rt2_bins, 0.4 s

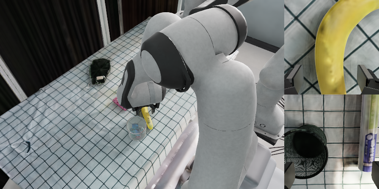R 431 -273 182, 1 -3 -100, 6 -100 3, 85. L 404 88 25, 0 1 -100, -64 -77 0, 62. Camera 18 548 880, 42 -48 -77, -75 -66 -1

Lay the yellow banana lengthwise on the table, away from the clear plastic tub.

0 129 128 128 128 128 128 1 128 128 129 128 128 128 69
